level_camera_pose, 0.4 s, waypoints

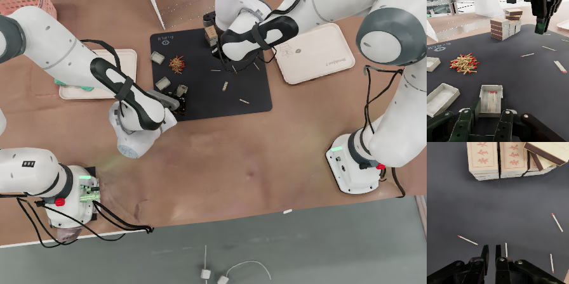R 43 976 588, 0 100 0, 92 0 40, 15. L -148 1022 456, 37 50 78, 91 0 -43, 32. Camera 1040, -1 97 25, 100 1 0
R511744397500600500592500540015 L463756364537550578591500457032

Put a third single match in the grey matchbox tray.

R535745410500600500566500575014 L463756364537550578591500457031
